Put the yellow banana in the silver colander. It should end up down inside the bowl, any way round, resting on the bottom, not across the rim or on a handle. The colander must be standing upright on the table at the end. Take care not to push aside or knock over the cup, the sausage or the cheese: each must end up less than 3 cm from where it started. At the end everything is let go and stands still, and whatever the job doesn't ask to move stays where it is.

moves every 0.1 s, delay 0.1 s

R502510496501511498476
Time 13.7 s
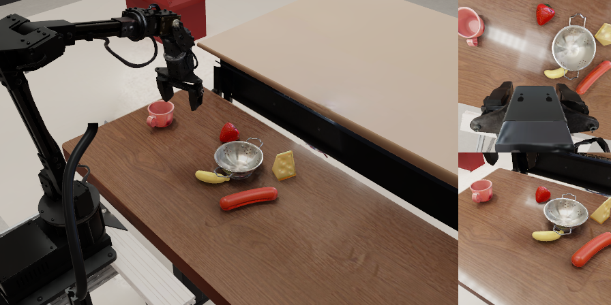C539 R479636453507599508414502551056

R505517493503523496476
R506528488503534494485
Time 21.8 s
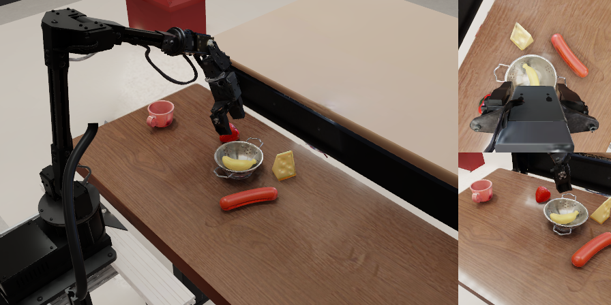C539 R503649452532594485536503593055

hold
hold
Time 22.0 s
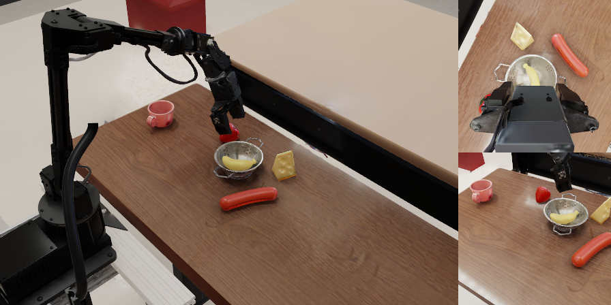C539 R503649452531594485536503593055

hold
hold
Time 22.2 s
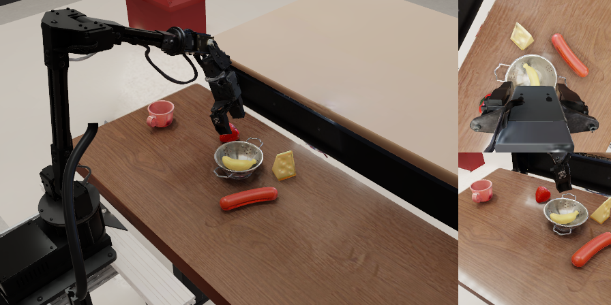C539 R503649452531594485536503593055

hold
hold
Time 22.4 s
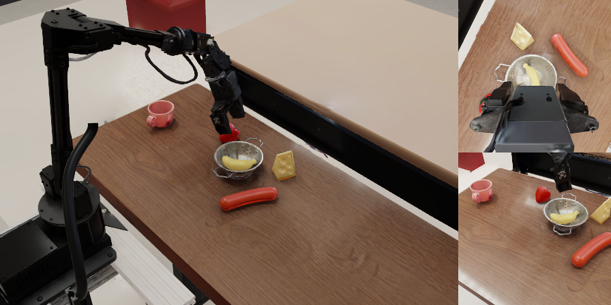C539 R503649452532594485536503593055

hold
hold
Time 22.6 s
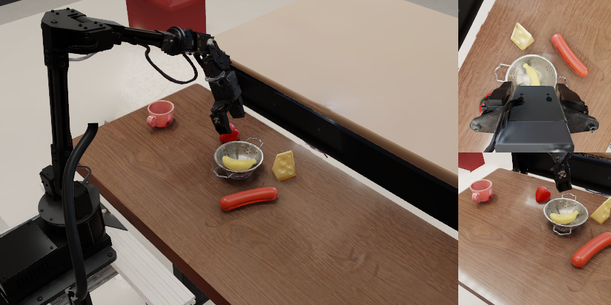C539 R503649452531594485536503593055

hold
hold
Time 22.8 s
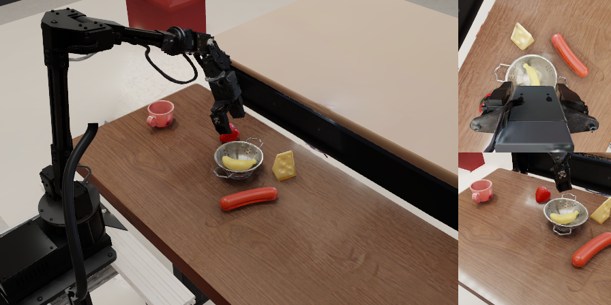C539 R503649452531594485536503593055

hold
hold
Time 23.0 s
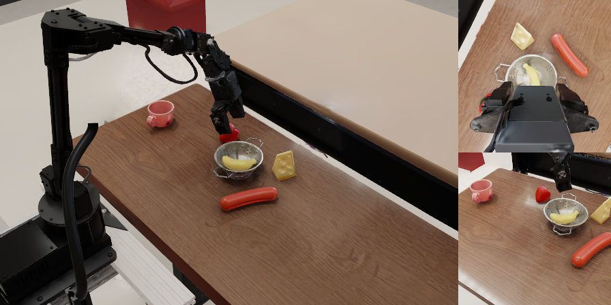C539 R503649452531594485536503593055

done
